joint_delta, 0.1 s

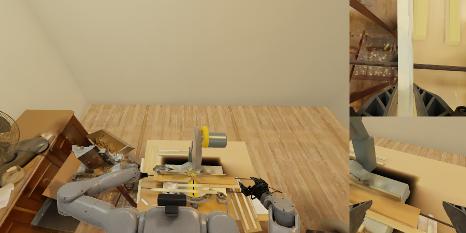R joints 14 57 -8 -127 53 33 49, 249 -419 299, 76 25 -60, 33 -94 2, 78. L joints -15 -15 47 -123 -133 23 49, 324 266 79, 24 1 -97, 6 -100 1, 16. Camera -80 -26 1239, 66 4 -75, 3 -100 -2

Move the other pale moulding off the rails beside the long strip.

L456589492472541582474484
